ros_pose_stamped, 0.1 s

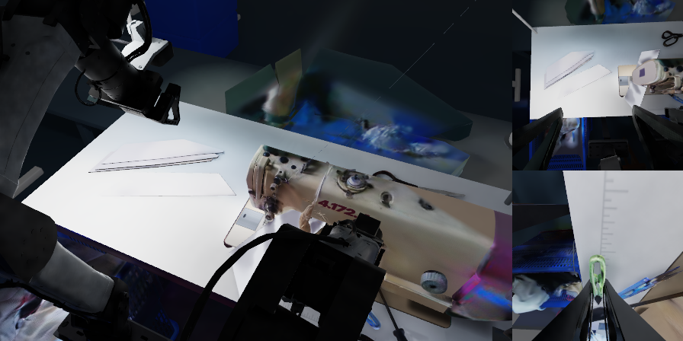R 184 -216 22, -3 -18 -98, 100 3 -3, 16. L 278 204 324, 48 1 -88, 0 -100 -1, 98. Camera -126 -177 701, 65 29 -71, 41 -91 0
right_pose: {position: {x: 0.1838, y: -0.2165, z: 0.0221}, orientation: {x: 0.691, y: 0.717, z: -0.075, w: 0.054}}
right_gripper: {position: 0.0164}
left_pose: {position: {x: 0.2775, y: 0.2036, z: 0.3240}, orientation: {x: -0.969, y: 0.002, z: -0.247, w: 0.007}}
left_gripper: {position: 0.0982}

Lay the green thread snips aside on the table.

right_pose: {position: {x: 0.1906, y: -0.2199, z: 0.0181}, orientation: {x: 0.690, y: 0.719, z: -0.063, w: 0.060}}
right_gripper: {position: 0.0105}
